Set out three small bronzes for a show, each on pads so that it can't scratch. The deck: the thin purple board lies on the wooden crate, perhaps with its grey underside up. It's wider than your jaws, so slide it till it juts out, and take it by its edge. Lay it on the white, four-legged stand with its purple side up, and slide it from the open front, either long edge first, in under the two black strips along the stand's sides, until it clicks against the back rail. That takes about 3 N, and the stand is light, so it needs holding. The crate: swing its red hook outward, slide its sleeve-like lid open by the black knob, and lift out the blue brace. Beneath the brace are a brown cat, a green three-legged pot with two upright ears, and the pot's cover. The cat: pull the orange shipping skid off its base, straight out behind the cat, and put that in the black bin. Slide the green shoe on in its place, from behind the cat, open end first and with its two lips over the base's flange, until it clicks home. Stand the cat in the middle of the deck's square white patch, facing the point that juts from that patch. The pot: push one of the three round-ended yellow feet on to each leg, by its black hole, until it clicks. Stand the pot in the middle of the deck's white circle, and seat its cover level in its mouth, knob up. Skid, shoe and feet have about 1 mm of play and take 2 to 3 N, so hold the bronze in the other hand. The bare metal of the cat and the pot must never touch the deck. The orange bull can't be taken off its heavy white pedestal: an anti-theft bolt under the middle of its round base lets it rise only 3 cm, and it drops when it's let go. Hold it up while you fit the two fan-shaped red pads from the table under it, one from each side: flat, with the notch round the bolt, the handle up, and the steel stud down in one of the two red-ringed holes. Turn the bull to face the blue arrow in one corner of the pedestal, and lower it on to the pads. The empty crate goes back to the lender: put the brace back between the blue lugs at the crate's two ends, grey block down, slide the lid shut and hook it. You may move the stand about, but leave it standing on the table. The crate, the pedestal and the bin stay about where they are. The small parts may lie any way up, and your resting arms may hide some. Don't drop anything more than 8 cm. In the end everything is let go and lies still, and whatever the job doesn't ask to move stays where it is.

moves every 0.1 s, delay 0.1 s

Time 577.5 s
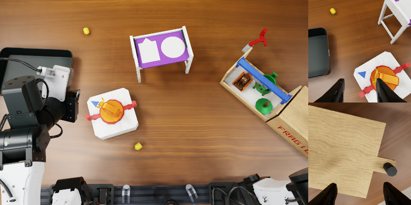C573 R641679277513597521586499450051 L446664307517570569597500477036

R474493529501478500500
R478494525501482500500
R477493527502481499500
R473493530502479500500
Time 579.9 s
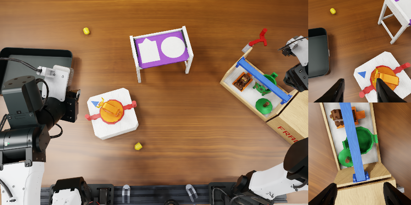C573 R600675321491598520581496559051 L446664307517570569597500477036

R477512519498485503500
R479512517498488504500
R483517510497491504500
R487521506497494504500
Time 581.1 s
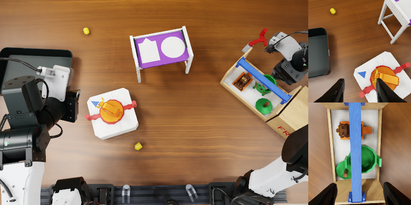C573 R594679328489598518571495571051 L446664307517570569597500477036

R489525505496499505500
R489524504496499505500
R489523502496500505500
R489520501496500505500
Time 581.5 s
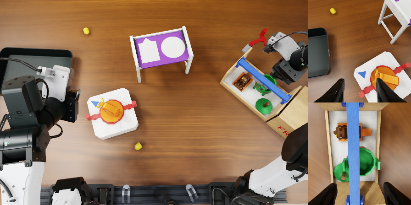C573 R594681329489598519570494571051 L446664307517570569597500477036

R489519500496500505500
R489518500496500505500
R490518500496500505500
R491515500496500504500
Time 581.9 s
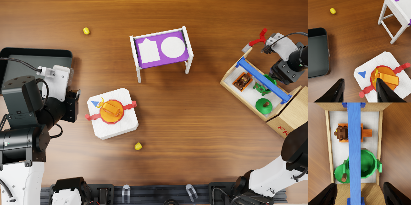C573 R593683329488598517570496571051 L446664307517570569597500477036

R495509500498500503500
R497504500
hold
hold
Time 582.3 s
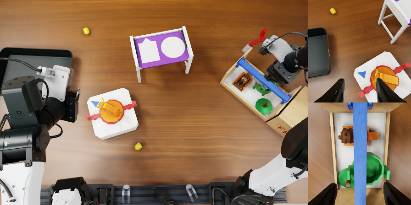C573 R591686329485598515570500571051 L446664307517570569597500477036

hold
hold
R500504501
R499508501
R497515501
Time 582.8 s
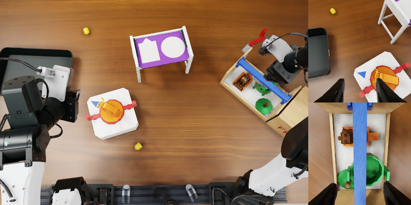C573 R591687329485598516570500571052 L446664307517570569597500477036

R496520502
R496523502
R496524502498501500500
R496522501
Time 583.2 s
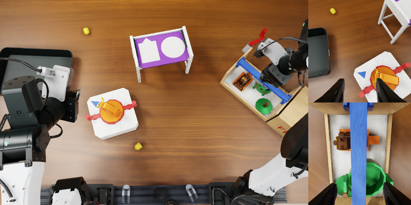C573 R590693330485597516570499571052 L446664307517570569597500477036

R497519501
R498515501
R499514500
R499511500
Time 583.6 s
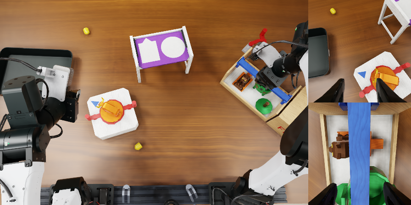C573 R589699331485598516570500571052 L446664307517570569597500477036

R499509499
R500504500
R501502500
hold
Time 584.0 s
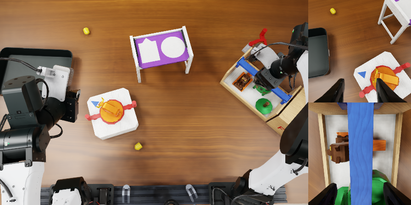C573 R589701331484598515571500571052 L446664307517570569597500477036

hold
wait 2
R502499500500500499460
R502499500500500499460
R502498500500500499478
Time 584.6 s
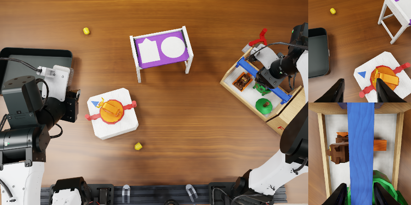C573 R589702331484598515571501571026 L446664307517570569597500477036

R501498500500500499489
R501499500500500499489
R501498500500500499489
R502489503502500499490
R503480507503500498490
R503472507503500498490
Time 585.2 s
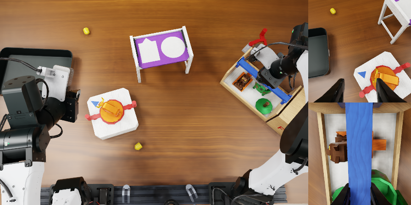C573 R589701331485598515571500571020 L446664307517570569597500477036

R503468506503500499490
R501471502
R500474499501500500490
R500481499
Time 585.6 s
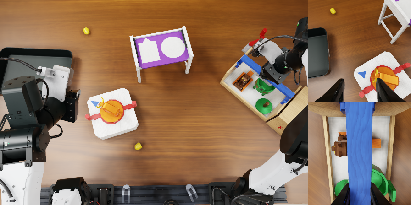C573 R589694331485598513570501571020 L446664307517570569597500477036

R501484503503500499490
R502489503503500499490
R501490502503500499490
R501491502503500499490
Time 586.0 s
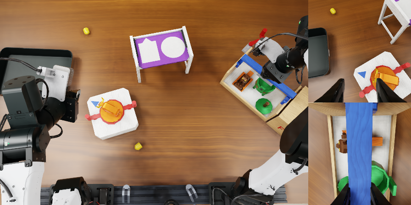C573 R589692331484598512570502571020 L446664307517570569597500477036

R501491502503500499490
R501491502503500499490
R501492502503500499490
R501493501
R501494501
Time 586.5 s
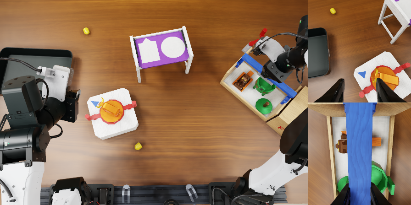C573 R589691331485598514570501571020 L446664307517570569597500477036

R501496500
hold
hold
hold
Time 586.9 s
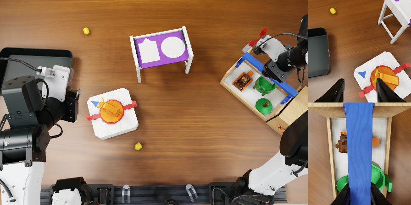C573 R589690331485598515570500571020 L446664307517570569597500477036

hold
R505504492499501502490
R511507484498501504490
R518508475498500504490
R523509468498500504490
R523508464498498504490
R523507464499497504490
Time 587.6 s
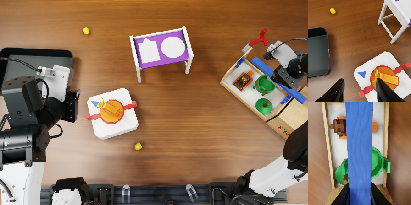C573 R597690325486598516573500569020 L446664307517570569597500477036

R517507470499496504490
R517508470499496504490
R518509468499496504490
R516509470499497504490
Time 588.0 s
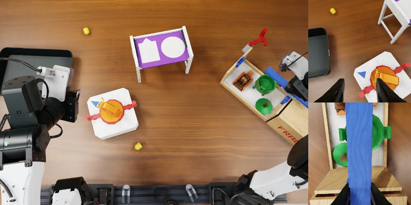C573 R606689316486598516573499568020 L446664307517570569597500477036

R517508469499496504490
R518508468499496504490
R516508471499496504490
R519510473500496504490
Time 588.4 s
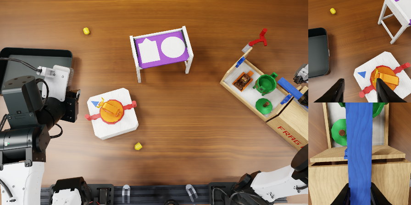C573 R615689307486598516573499568020 L446664307517570569597500477036

R522511474500496505490
R522512476499496505490
R521513477499496505490
R521514479500496505490
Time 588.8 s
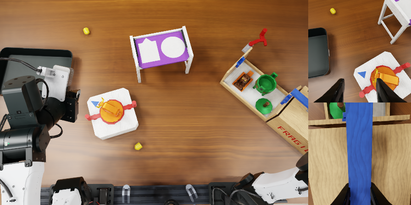C573 R623689298486598516573500568020 L446664307517570569597500477036

R515513484500496504490
R508519488500496505490
R502524491499497506490
R500525492499498507490
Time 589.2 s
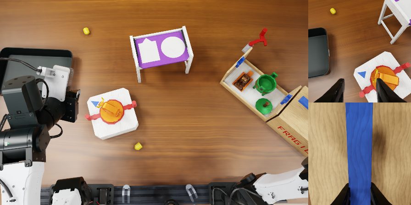C573 R628690293485598516572499569020 L446664307517570569597500477036

R497528493499498507490
R495529496499499507490
R495517499499499504490
R497504502500499500490
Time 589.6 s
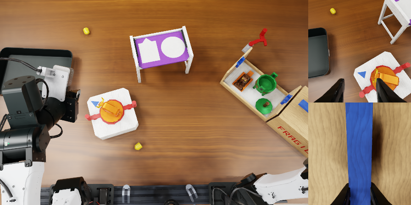C573 R629693291485598516571499570020 L446664307517570569597500477036

R497503502
R498504501
R498505501
R498505500
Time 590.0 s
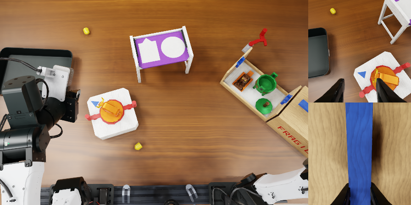C573 R630693291486598516571499570020 L446664307517570569597500477036

R498506500
R498506500
R497506500
R496505499
R497504499
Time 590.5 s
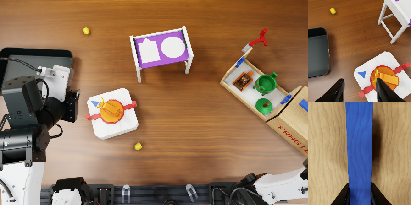C573 R630693292486598516571498570020 L446664307517570569597500477036

R498503500
R498503500
R499502500
R499502500
R499502500
R499502500
R499502500
R499502500
R499502500
R499502500
R499502500
R499502500
R499502500499500501516
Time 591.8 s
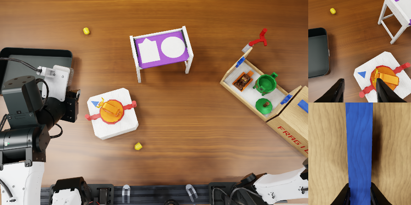C573 R629694291486598516571499570020 L446664307517570569597500477036

R499502500499500501516
R500501500500500501511
R502500499
R502500499
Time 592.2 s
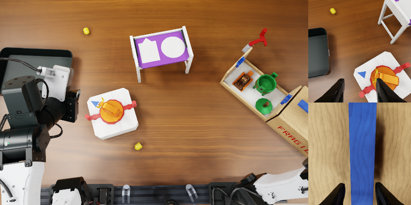C573 R629694292485598516571500571035 L446664307517570569597500477036

R502500499
R504493499
R507486498501500499500
R508476499
R510469499502500497500
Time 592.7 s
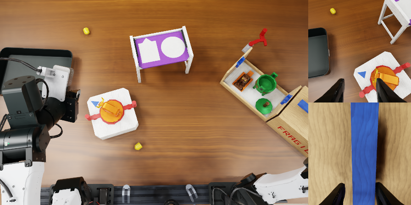C573 R628693291484598515571501571035 L446664307517570569597500477036

R509469497
R508472496501500498500
R506480496
R507487499
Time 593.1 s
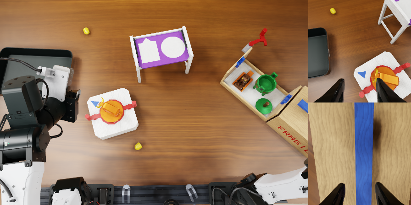C573 R629686290483598515571502570035 L446664307517570569597500477036

R506493499
R506493499
R506493499
R506493499
R504495499
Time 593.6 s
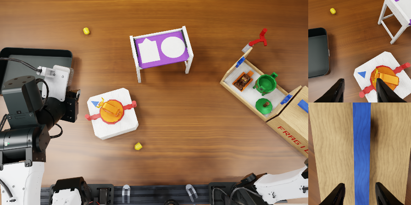C573 R630684291484598515571501570035 L446664307517570569597500477036

R502497499
R501498499
R501498499
hold
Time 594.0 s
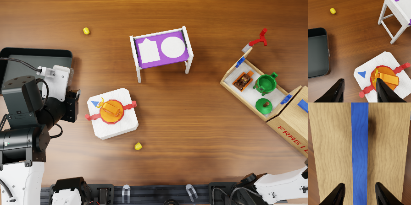C573 R630683290485598516571500571035 L446664307517570569597500477036

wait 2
R497498500502503500506
R493496501504506501506
R490493503507511501500
R486490504509516502500
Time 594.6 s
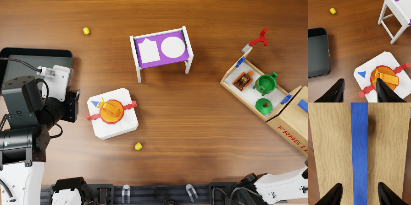C573 R630683290485598516572500569040 L446664307517570569597500477036

R484488507512520502500
R482488509513523504500
R476489513514523505500
R471490517514523506500
